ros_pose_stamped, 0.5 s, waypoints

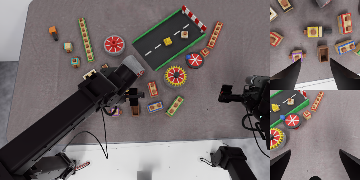R 245 -334 191, 68 -9 -72, -13 -99 0, 92. L 236 67 135, 14 -17 -98, -6 -99 16, 54. Camera 76 32 765, 30 -1 -95, -5 -100 0
right_pose: {position: {x: 0.2453, y: -0.3341, z: 0.1911}, orientation: {x: 0.927, y: -0.061, z: 0.370, w: 0.024}}
right_gripper: {position: 0.0916}
left_pose: {position: {x: 0.2356, y: 0.0670, z: 0.1350}, orientation: {x: 0.994, y: -0.022, z: 0.075, w: 0.082}}
left_gripper: {position: 0.0539}

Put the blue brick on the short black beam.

right_pose: {position: {x: 0.2451, y: -0.3343, z: 0.1908}, orientation: {x: 0.927, y: -0.061, z: 0.369, w: 0.024}}
left_pose: {position: {x: 0.2142, y: 0.0249, z: 0.0704}, orientation: {x: 1.000, y: -0.020, z: 0.003, w: 0.000}}
left_gripper: {position: 0.0532}
